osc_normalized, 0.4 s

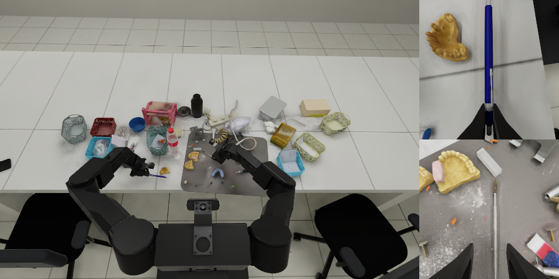R 554 -72 46, 32 45 -84, 81 -59 -1, 35. L 447 307 30, -6 -41 -91, -99 17 -2, 7. Camera -140 4 1212, 57 -3 -82, -2 -100 3

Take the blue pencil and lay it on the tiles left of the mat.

[0.003, -0.002, 0.000, 0.000, 0.000, 0.000, 0.28, 0.002, 0.018, -0.070, 0.003, 0.004, 0.000, 1.00]
